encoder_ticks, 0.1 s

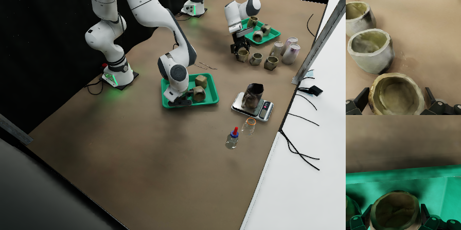R joints 2 20 -7 -134 32 133 26, 436 -496 31, -23 36 -90, -85 -53 0, 78. L joints -24 50 -12 -92 90 171 -85, 616 44 30, 53 -30 -80, -50 -87 0, 90. Camera 853 -1139 865, -37 48 -79, 84 54 -6
2076,2270,1967,520,2413,3557,2348,78,1780,2614,1911,997,3074,3995,1077,90

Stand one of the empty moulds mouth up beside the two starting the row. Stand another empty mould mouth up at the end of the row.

2076,2270,1967,519,2412,3558,2349,37,1790,2530,1912,908,3080,4004,1060,90
